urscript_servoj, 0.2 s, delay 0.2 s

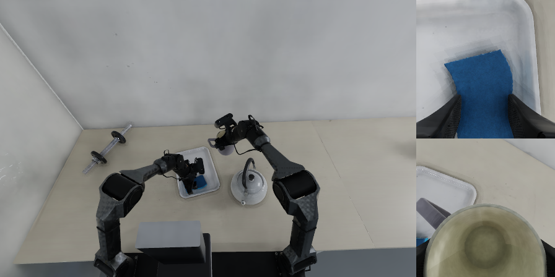R joints 19 111 -94 13 47 -21, 466 -102 182, 43 29 -86, 57 -82 0, 88. L joints -31 118 -74 -20 40 67, 338 51 27, 5 -29 -96, -99 -14 -1, 49. Camera -83 -31 887, 62 1 -78, -2 -100 -3
servoj([0.3327, 1.9296, -1.6437, 0.2255, 0.8239, -0.3740]) # right
rq_move(30) # right
servoj([-0.5329, 2.0585, -1.2841, -0.3468, 0.7000, 1.1722]) # left
rq_move(130) # left

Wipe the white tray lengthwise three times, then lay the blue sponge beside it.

rq_move(138) # right
servoj([-0.5563, 1.9961, -1.2527, -0.3453, 0.7083, 1.1272]) # left
rq_move(133) # left
